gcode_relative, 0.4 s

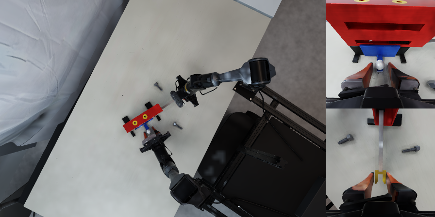R 273 -92 61, 12 20 -97, 85 -52 -1, 27. L 340 145 24, 66 -42 -62, -53 -85 1, 38. Camera 297 66 1469, 2 -4 -100, -90 -44 0

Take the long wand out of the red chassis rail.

T1 G91 G1 X-24.5 Y-40.2 Z-0.3 A0.0 B0.0 C0.0 S0.0
T2 G91 G1 X-8.1 Y3.6 Z19.0 A0.0 B0.0 C0.0 S37.6
